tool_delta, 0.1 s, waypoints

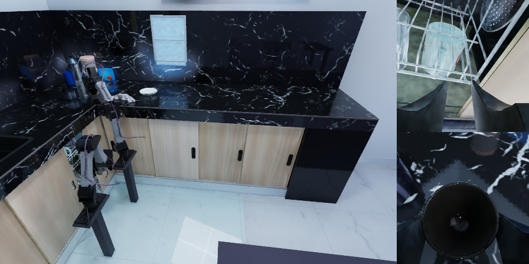R -842 566 1603, -60 30 74, 78 0 63, 78. L -804 932 1122, -100 8 6, -3 34 -94, 30. Camera 649, 0 52 85, 100 0 0

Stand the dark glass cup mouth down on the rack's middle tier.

R501500488500502500460 L485505486503499498500
